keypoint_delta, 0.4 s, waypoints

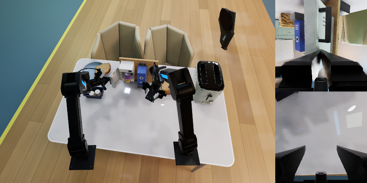R 67 936 561, -23 97 -4, 86 19 -47, 69. L -225 938 708, 82 28 51, -53 2 85, 0. Camera 1101, -2 84 53, 100 3 0

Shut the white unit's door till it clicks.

R501500500496499503504501498 L566494446455494548464495555
